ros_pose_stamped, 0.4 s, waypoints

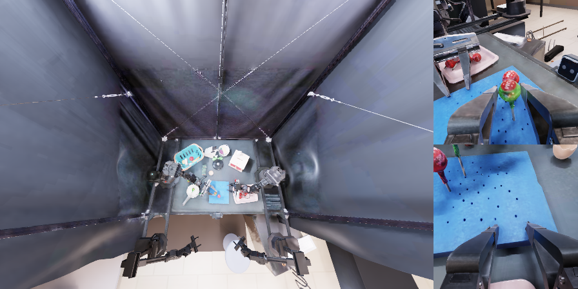R -101 -97 29, 15 88 -46, 99 -16 2, 31. L -153 24 88, -48 -87 -14, -86 50 -9, 26. Camera -252 44 1246, 44 -3 -90, 0 -100 3
right_pose: {position: {x: -0.1008, y: -0.0973, z: 0.0293}, orientation: {x: -0.648, y: -0.555, z: -0.402, w: 0.332}}
right_gripper: {position: 0.0309}
left_pose: {position: {x: -0.1525, y: 0.0243, z: 0.0877}, orientation: {x: 0.352, y: -0.669, z: 0.358, w: 0.548}}
left_gripper: {position: 0.0259}

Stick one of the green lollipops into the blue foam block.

right_gripper: {position: 0.0305}
left_pose: {position: {x: -0.1528, y: 0.0249, z: 0.0775}, orientation: {x: 0.354, y: -0.666, z: 0.362, w: 0.548}}
left_gripper: {position: 0.0089}
